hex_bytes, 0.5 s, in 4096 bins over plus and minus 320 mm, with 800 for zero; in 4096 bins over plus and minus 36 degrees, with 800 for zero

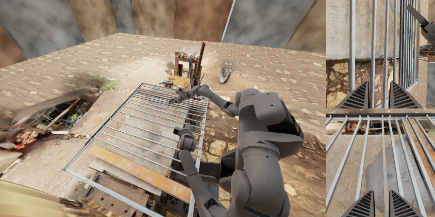R 68 816 940, -72 65 26, 35 0 94, 25. L 203 771 586, 22 57 79, 18 -82 55, 35. Camera 901, 0 69 72, 100 0 0

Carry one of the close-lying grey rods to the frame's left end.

7F882583E8037DB804CBD6FE9A1B428397C079EB24
